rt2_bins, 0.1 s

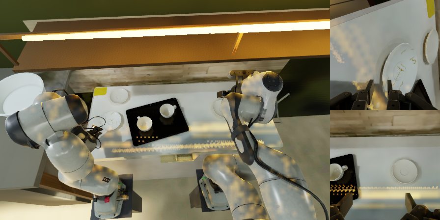R 350 -367 404, 48 1 -88, -1 -100 -2, 88. L 363 405 48, 63 -32 -71, 63 -32 71, 26. Camera -172 -8 1152, 52 -3 -85, -6 -100 0

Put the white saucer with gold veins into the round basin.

0 128 128 128 128 128 128 0 128 128 128 128 128 128 178
